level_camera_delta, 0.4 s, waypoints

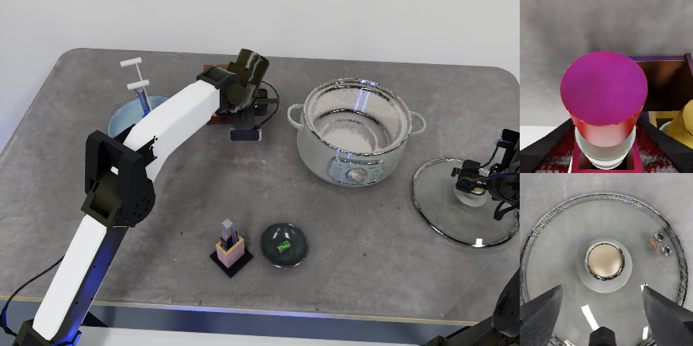R 458 618 411, 21 84 50, 92 0 -39, 63. L -33 628 651, 2 78 62, -100 3 1, 42. Camera 726, 1 81 58, 100 -1 0

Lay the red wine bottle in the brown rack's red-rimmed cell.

R500500500500500500501 L501501510500500500458
